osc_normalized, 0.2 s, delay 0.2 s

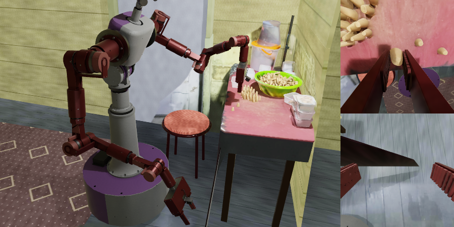R 545 -401 -275, 51 -1 -86, 0 -100 1, 92. L 639 296 84, 1 0 -100, 0 -100 0, 15. Base. Head 47 47. Camera 794 -1375 804, -29 83 -48, 94 33 0

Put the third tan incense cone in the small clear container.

[0.000, 0.000, 0.000, 0.000, 0.000, 0.000, -1.00, -0.065, 0.298, 0.011, 0.000, -0.005, 0.032, 0.69, 0.000, 0.000, -0.002, 0.000, 0.000]
